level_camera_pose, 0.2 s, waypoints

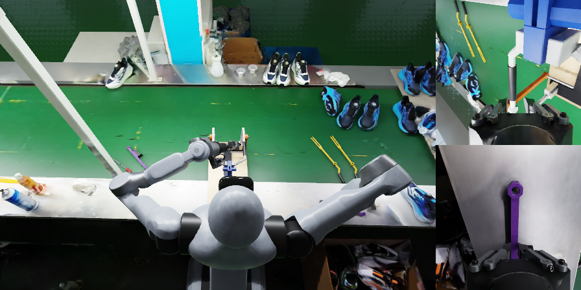R 647 1312 415, 41 89 22, 13 -29 95, 12. L 95 1082 691, 63 61 48, -70 71 2, 29. Camera 1330, -1 84 54, 100 1 0
R662828354541589522513471595012 L524770423563561548430571502029

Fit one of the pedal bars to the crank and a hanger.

R662825353540589522513471595000 L524770423563561548430571502028
